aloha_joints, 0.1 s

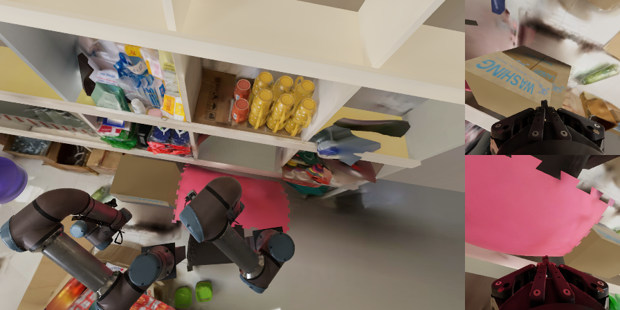R joints 130 -42 141 -217 -111 30, 325 48 599, 57 2 -82, -9 99 -5, 0. L joints 130 -25 127 -213 -119 27, 373 589 498, 57 -18 -80, -4 97 -25, 0. Camera 76 -3 1923, 34 -12 -93, -14 -99 7
[2.263, -0.445, 2.215, -3.718, -2.085, 0.478, 0.00, 2.277, -0.727, 2.456, -3.791, -1.930, 0.517, 0.00]

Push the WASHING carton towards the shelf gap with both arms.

[2.274, -0.373, 2.163, -3.734, -2.099, 0.485, 0.00, 2.312, -0.659, 2.409, -3.804, -1.947, 0.547, 0.00]
